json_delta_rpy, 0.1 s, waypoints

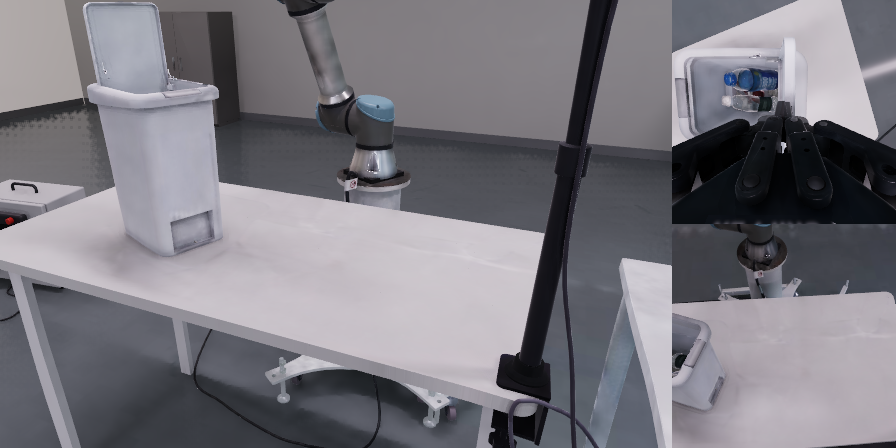R 690 -20 529, 27 1 -96, 13 -99 2, 0. Camera 1030 1127 484, -56 -72 -40, -79 61 0

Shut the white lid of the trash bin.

{"arm": {"position": {"x": 1.6, "y": -15.1, "z": 9.5}, "rotation": {"roll": 0.4, "pitch": -0.5, "yaw": 0.2}}}
